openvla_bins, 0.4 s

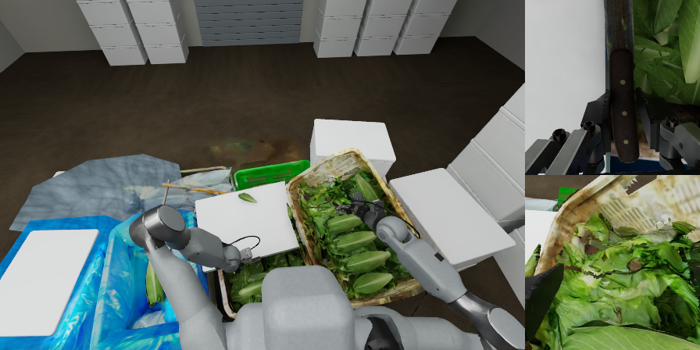R 371 115 1118, -26 -25 93, 94 -28 19, 100. L -125 453 1195, -1 45 90, 33 85 -42, 21. Camera 1622, -1 -62 -78

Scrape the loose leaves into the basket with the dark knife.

128 128 128 128 128 128 255 129 129 127 128 128 128 0
